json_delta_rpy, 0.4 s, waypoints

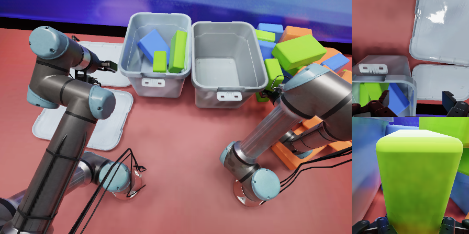R 558 -459 110, 88 2 -48, 5 -100 6, 68. L 371 365 428, 51 -1 -86, 1 100 -1, 88. Camera -134 49 999, 47 2 -88, 5 -100 0

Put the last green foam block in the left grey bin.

{"right": {"position": {"x": -56.3, "y": 5.8, "z": 141.8}, "rotation": {"roll": -3.5, "pitch": -6.2, "yaw": 4.5}, "grip": 0.32}}
